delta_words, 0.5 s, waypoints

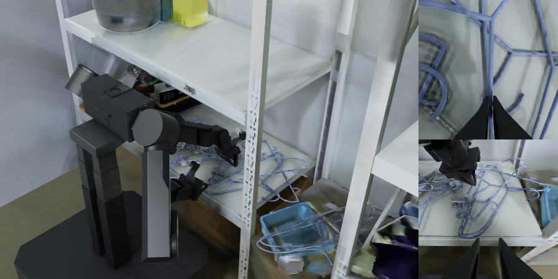R -22 1298 1485, 64 41 65, 72 0 -70, 23. L 106 1363 1689, 40 92 1, 52 -22 -83, 5. Camera 1410, 0 59 81, 100 0 0

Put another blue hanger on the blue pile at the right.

R right 0 tipaway 0 open 1 L left 3 down 18 near 5 tipnear 1 tipleft 1 close 5
